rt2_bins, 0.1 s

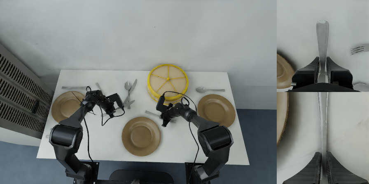R 309 -123 16, 12 33 -94, 94 -35 0, 6. L 336 173 57, 2 -25 -97, 89 45 -10, 14. Camera 12 -1 990, 43 2 -90, 1 -100 -2

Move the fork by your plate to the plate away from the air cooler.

0 128 128 128 128 128 128 255 122 126 125 127 128 121 255
